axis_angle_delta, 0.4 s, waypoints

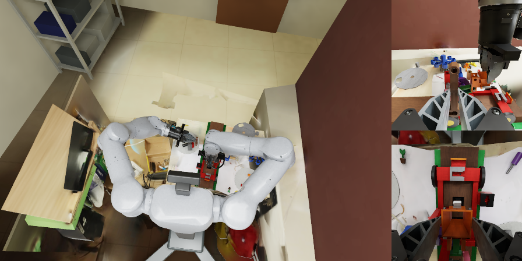R 316 -106 141, -1 -1 -100, 10 100 -1, 36. L 414 -3 184, -11 -96 -26, -99 12 0, 9. Camera -155 -47 1355, 48 3 -88, 10 -99 2

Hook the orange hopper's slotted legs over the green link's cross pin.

right position: 0.0 0.0 -0.4; rotation: -0.39 -0.22 -0.90 0.2; gripper: 0.0
left position: 0.0 0.0 0.0; rotation: 0.12 0.51 0.85 0.1; gripper: 0.0
